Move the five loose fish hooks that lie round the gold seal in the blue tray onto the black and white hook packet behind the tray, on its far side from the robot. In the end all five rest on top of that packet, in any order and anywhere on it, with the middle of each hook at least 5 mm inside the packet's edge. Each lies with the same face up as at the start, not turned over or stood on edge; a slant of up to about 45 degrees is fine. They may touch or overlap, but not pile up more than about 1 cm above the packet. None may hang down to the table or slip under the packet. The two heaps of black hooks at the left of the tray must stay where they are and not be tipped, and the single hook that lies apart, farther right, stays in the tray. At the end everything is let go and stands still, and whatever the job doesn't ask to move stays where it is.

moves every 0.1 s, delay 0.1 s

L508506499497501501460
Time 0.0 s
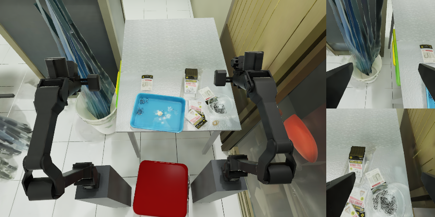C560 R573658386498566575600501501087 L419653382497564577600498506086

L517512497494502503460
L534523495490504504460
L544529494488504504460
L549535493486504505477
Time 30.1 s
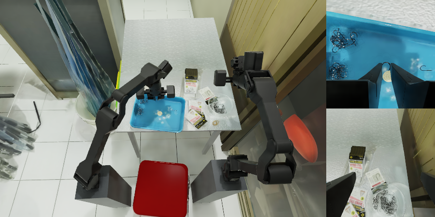C560 R573658386498566575600501502086 L493712394505599512600494507010

L476500553511497495500
L477501553512497494500
L478506549511498495500
L480509544510498495500
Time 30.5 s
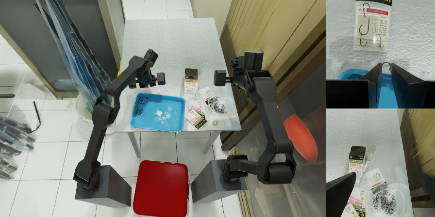C560 R573658386498566575600501502086 L484712413510596525599487510010

L484516535507497496500
L488519527505497497500
L493522516
L496520509500498499500
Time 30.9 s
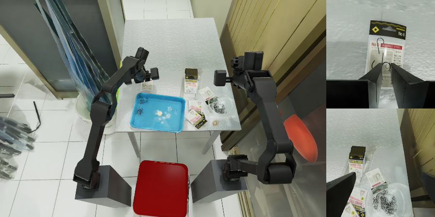C560 R573658386498566575600501502086 L476718429514592536597480512010

L499515503
L499510501
L500506500
L499504500
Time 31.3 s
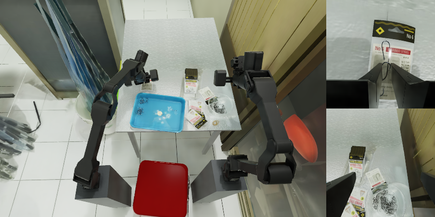C560 R573658386498566575600501502086 L476723430514592537597480513010

hold
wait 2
L500501499499499500510
L500501500499499500510
L500498500500500500509
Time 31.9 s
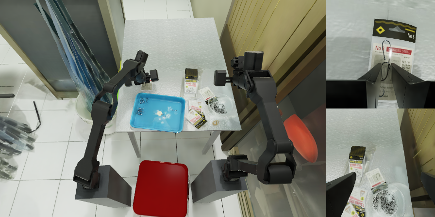C560 R573658386498566575600501502086 L476724430514592536597480514014

L500495500
L501487498502508503500
L502480497504516507500
L510474481502523511500
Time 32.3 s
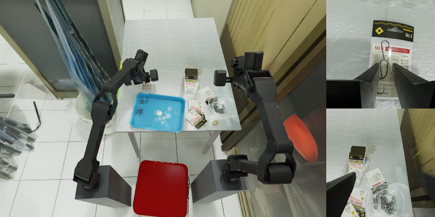C560 R573658386498566575600501502086 L476721430514592536598482507017

L520471465498527513500
L525481453495532515500
L526491449494534516500
L526499448494537515500
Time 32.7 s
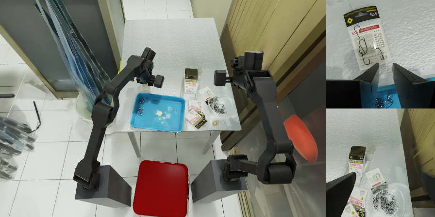C560 R573658386498566575600501502086 L486712415512595527594498467017

L527501448494538514500
L526503449494539513500
L526504449494540512500
L526508450494539509500
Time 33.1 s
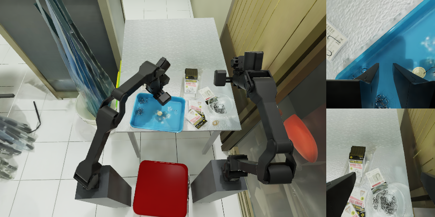C560 R573658386498566575600501502086 L498713393506599513563507423017

L526513450494538507500
L520518462495534506500
L515522474495532505500
L508519487496527503500
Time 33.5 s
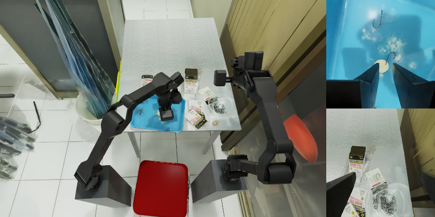C560 R573658386498566575600501502086 L508719373501600503516502401017

L503515494497524502500
L501507498498513501500
L500502500499504501500
hold
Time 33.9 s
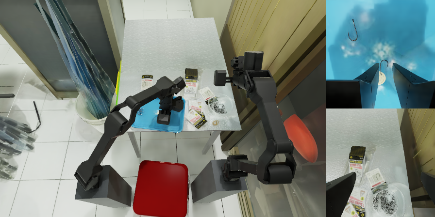C560 R573658386498566575600501502086 L508724369499600498489498401017

hold
hold
L499504500
L496509502500501500500
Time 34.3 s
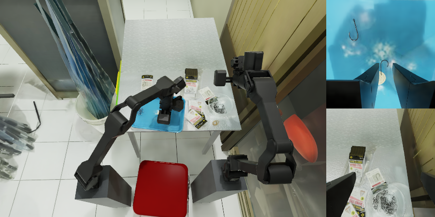C560 R573658386498566575600501502086 L508724369499600498490498401017

L496511501
L499509500
L500506500
L500504500
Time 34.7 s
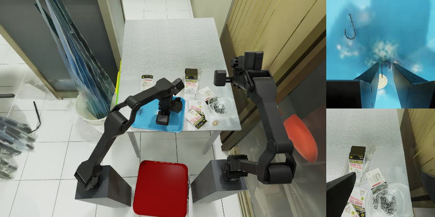C560 R573658386498566575600501502086 L507728370499600498489498401017

L500502499
L500501500
L500502499500500500493
L500502500500500500493
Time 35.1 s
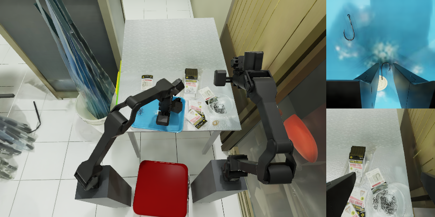C560 R573658386498566575600501502086 L508728370499600498489498401017

L500502499500500500494
L500501499
L500497499
L499494499
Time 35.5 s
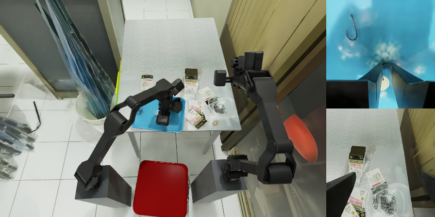C560 R573658386498566575600501502086 L508728370500600499489499401010

L500487500
L500482501
L502486501
L501495500
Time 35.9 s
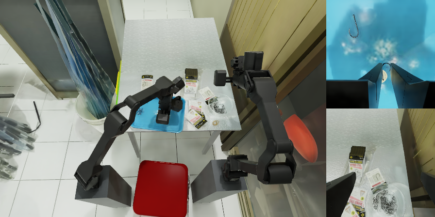C560 R573658386498566575600501502086 L507724370499600498489498401010

hold
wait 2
L499490504502495499500
L498480506503491498500
L490473526506486496500
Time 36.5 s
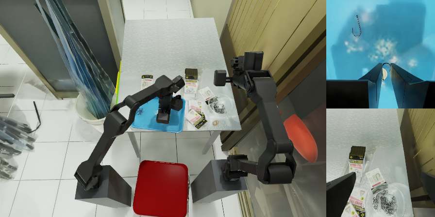C560 R573658386498566575600501502086 L508723370499600498490498400010

L482473545508484495500
L476482557510482493500
L477489559511481491500
L477496560512480490500
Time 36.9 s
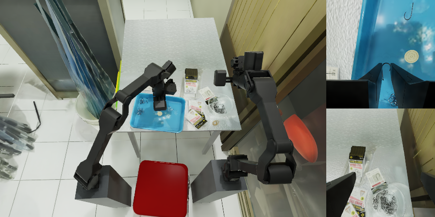C560 R573658386498566575600501502086 L502713386505599509512509401010

L477497560512479489500
L479503555510479488500
L481506549508480488500
L486514538505481489500
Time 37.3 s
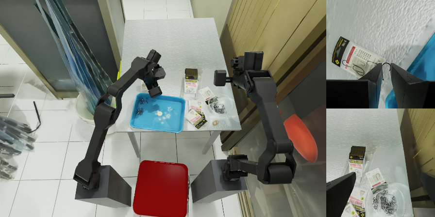C560 R573658386498566575600501502086 L491713414514594530546521414010

L489519530503482490500
L493521519499483492500
L495521511497484493500
L499514504497487494500
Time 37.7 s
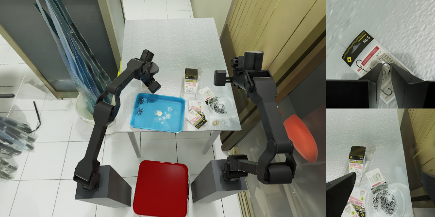C560 R573658386498566575600501502086 L486720426517592537569516429010

L500511501498489495500
L500504500498493497500
hold
hold
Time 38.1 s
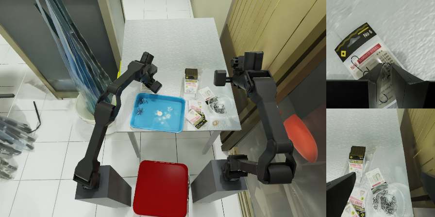C560 R573658386498566575600501502086 L486724427517592536578510439010

hold
hold
L499500500501500501510
L500499500500500501510
L500496500500500500509
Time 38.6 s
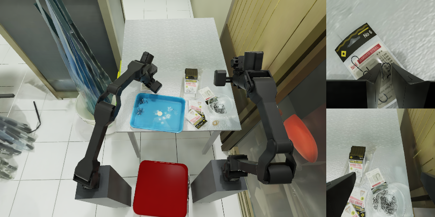C560 R573658386498566575600501502086 L486724427517592536578510439014

L501495499
L499490499500497498525
L499483499501494496525
L495470491499490496515
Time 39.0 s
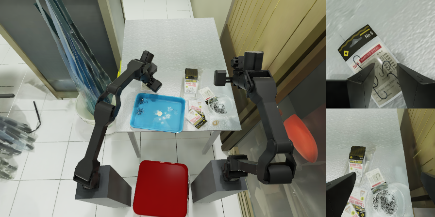C560 R573658386498566575600501502086 L486721427517591537580509440035

L491462482497489496500
L487463472497488495500
L485469467497488495500
L487481472498489495500
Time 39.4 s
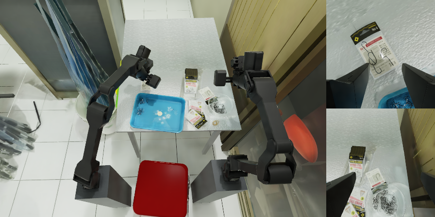C560 R573658386498566575600501502086 L482706419517591537588502453042

L490487478498491496500
L495495489499495498500
L498498496
hold
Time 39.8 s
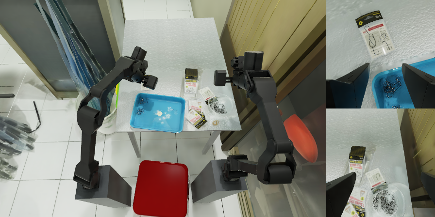C560 R573658386498566575600501502086 L478701412517591537593498463042

hold
hold
hold
hold
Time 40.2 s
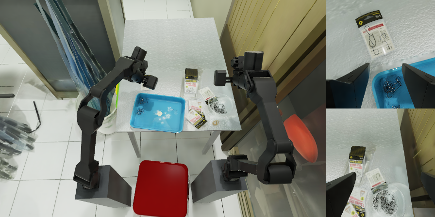C560 R573658386498566575600501502086 L478701412517592537593498463042

hold
hold
hold
hold
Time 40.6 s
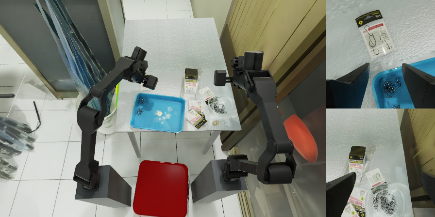C560 R573658386498566575600501502086 L478702412517592537593498463042

hold
hold
hold
hold
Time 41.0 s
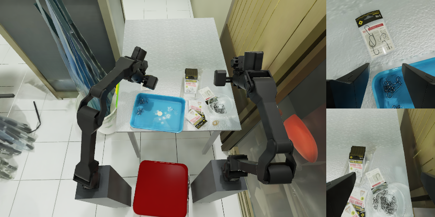C560 R573658386498566575600501502086 L478701412517592537593498463042

done
